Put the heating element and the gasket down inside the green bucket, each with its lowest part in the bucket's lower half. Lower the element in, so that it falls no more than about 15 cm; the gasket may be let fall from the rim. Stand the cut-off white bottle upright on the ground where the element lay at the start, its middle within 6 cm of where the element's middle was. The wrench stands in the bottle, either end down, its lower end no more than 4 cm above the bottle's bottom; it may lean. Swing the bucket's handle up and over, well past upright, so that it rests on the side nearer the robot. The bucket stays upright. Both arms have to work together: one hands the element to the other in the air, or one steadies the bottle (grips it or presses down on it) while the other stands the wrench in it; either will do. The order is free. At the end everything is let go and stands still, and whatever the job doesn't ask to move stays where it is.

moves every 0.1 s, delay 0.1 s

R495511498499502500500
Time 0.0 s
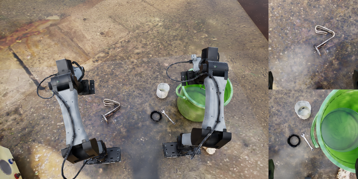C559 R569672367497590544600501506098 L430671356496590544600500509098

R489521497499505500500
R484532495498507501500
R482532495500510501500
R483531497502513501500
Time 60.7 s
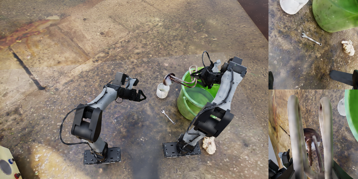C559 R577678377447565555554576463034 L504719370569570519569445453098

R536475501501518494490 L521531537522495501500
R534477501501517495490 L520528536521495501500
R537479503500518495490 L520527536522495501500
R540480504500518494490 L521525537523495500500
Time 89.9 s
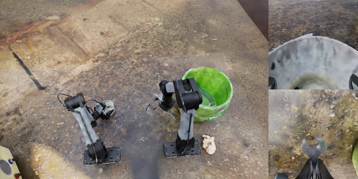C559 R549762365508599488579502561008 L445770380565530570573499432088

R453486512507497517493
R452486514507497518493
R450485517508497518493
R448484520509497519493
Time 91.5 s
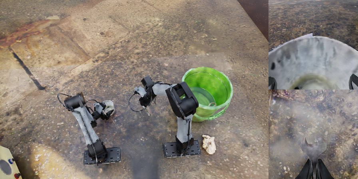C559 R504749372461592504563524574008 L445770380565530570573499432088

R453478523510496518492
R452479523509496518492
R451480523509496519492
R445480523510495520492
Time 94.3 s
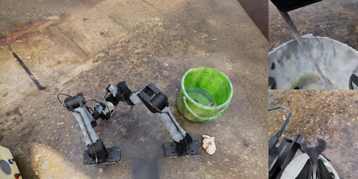C559 R443753383412546512529532590008 L445770380565530570573499432088

R496510500505500506492
R497513499505500505492
R498515499504499504492
R498511500504499505492
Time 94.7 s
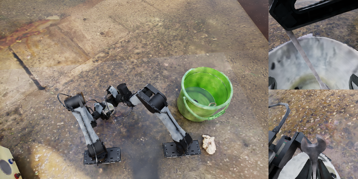C559 R443755382412545513529531590008 L445770380565530570573499432088

R498510501504499505492
R498510500504499505492
R498511499504499504492
R499512498504499504492
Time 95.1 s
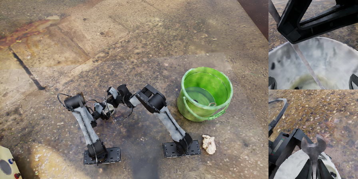C559 R443757381411544513529531591008 L445770380565530570573499432088

R498510499504499504492
R498507500504499504492
R497505501504500504492
R497504501504500504492
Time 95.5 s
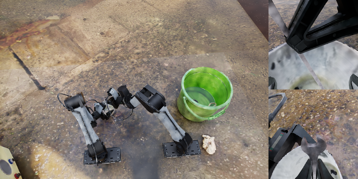C559 R443759381411544513529531591008 L445770380565530570573499432088

R497504501504500504492
R498505501503499504492
R498504501503499504492
R498504502503499504492
R498504502503499504492
R498504502503499504492
R498504502503499504492
R498504502503499504492
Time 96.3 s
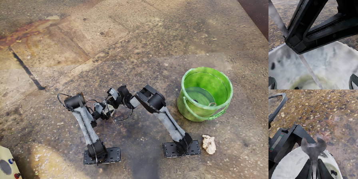C559 R443759381411544513529531591008 L445770380565530570573499432088

R498503502503499504492
R497498502503499504492
R497493503503500504492
R497491503503500504492
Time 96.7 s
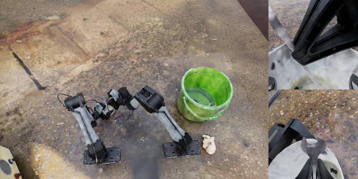C559 R443762380411544513528531591008 L445770380565530570573499432088

R497493502503500503492
R498494502502499502492
R499495502
R499496501
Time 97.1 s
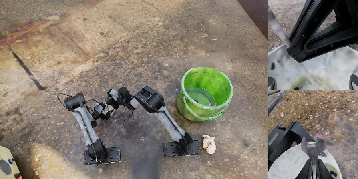C559 R443761381410542514528530591008 L445770380565530570573499432088

R498495501502500502529
R498493501502500502529
R499494502502500502523
R499494501
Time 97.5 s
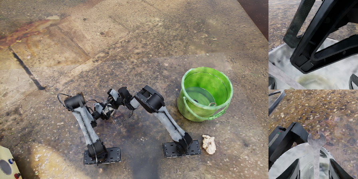C559 R443761381410542514528530591036 L445770380565530570573499432088

R506488500
R513481499
R524470497
R530459497
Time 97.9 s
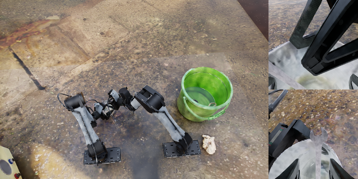C559 R446761378411543513528531591036 L445770380565530570573499432088

R537447504503499503500
R538440508505499503500
R538444507505498503500
R537451504504498502500
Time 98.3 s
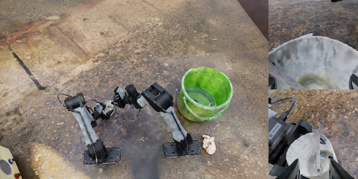C559 R456749379410542514529532590036 L445770380565530570573499432088

R532462501503497501500
R529469499502497500500
R522475499502497500500
R518478498502497500500
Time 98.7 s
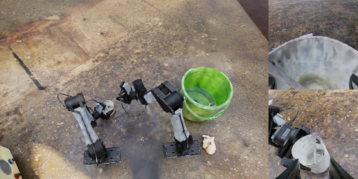C559 R467739381410541515529531590036 L445770380565530570573499432088

R511483498502497500500
R507487497502498501500
R504488498502498501500
R503488499503499501500
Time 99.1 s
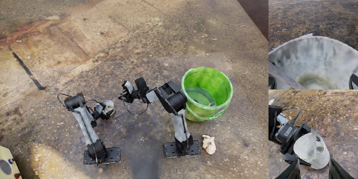C559 R469738381410542513528532590036 L445770380565530570573499432088

R503486500503499501500
R503486501503499501500
R503486501503499501500
R502486501504499501500
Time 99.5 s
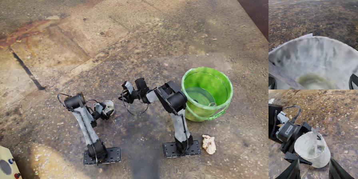C559 R469738380410542513528533590036 L445770380565530570573499432088

R502485501504499502500
R502485502504499502500
R502485502504499502500
R502485502504499502500
R502485502504499502500
R502485502504499502500
R502486502504499501500
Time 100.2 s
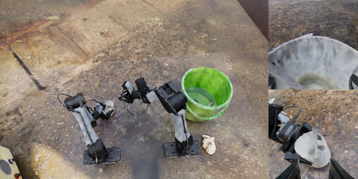C559 R469737380410541513527532591036 L445770380565530570573499432088

R502491501
R501497499
R501502498
R501502499
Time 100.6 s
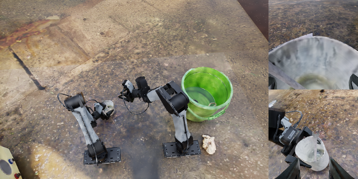C559 R469734381409540513527529592036 L445770380565530570573499432088

R501502499
R501502499
R501502499
R501502499
R501502499
R501502499
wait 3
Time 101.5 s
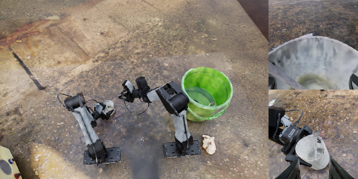C559 R470734381410541513527530592036 L445770380565530570573499432088

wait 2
R500500500500500500540 L500501500
R500500500500500500540 L500503500
R500500500500500500540 L500503500500500500514
R500500500500500500523 L500503500500500500512
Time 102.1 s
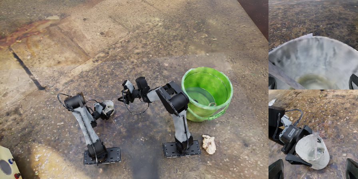C559 R470734381410541513527530592083 L445771379565530570574498432090

R500500500500500500514 L500501501501501500508
L498489507508503502500
L497483511512503504500
L497482511512503504500
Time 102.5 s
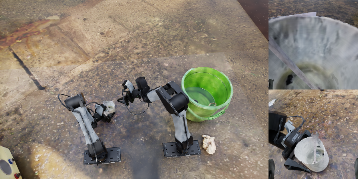C559 R470734381410541513527530592097 L446776376565535568575488435098

L497482512513504504500
L497482513513504505500
L497481513514504505500
L498481512514504505500
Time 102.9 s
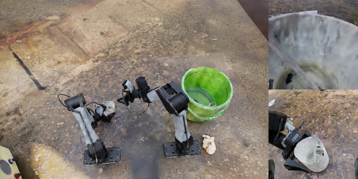C559 R470734381410541513527530592097 L446776376564536568575487435098

L497480513514504505500
L497480513514504505500
L497480514514504505500
L497480514515504505500
L497480514515504505500
L497480513515504505500
L497480513514504505500
L493480509514504505500
L489479505515504505500
L486478502515504505500
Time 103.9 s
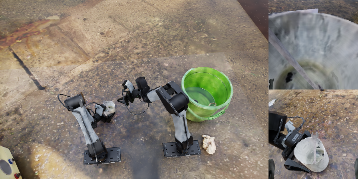C559 R470734381410541513527530592097 L445777375564537568576485437098

L485476500516506505500
L486473500517507505500
L485470501519508506500
L482461499519508506500
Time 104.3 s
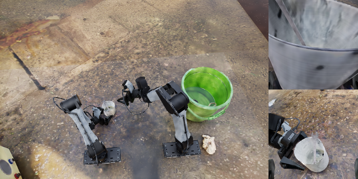C559 R470734381410541513527530592097 L441778371562538568577483439098

L480454495519508506500
L480448493519508506500
L482450493518508505500
L488456493516508504500
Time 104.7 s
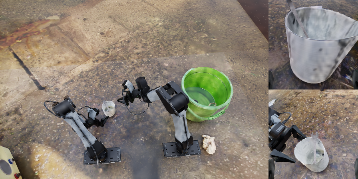C559 R470734381410541513527530592097 L434770365562537569577486438098

L494465497515508503500
L493466501516507503500
L491467505517506504500
L487466507518504505500
